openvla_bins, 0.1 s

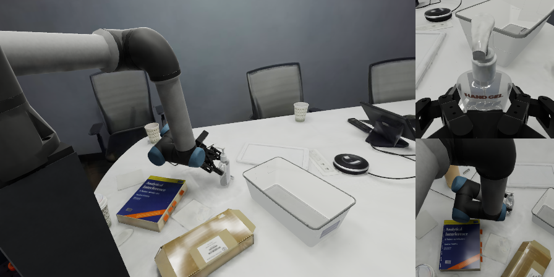R 67 122 971, 84 54 -5, -35 46 -82, 68. Camera 645, -11 -88 -46

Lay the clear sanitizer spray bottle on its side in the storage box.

130 115 118 130 128 131 82
